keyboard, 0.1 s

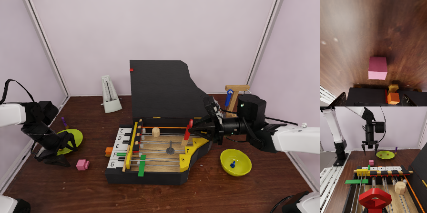R 101 407 394, -99 12 4, 4 1 100, 13. L -345 552 389, 39 92 0, -2 1 100, 68. Camera 630, 0 62 78, 100 1 0

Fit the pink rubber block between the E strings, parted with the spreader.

R> x13 L> d2 f6 w1
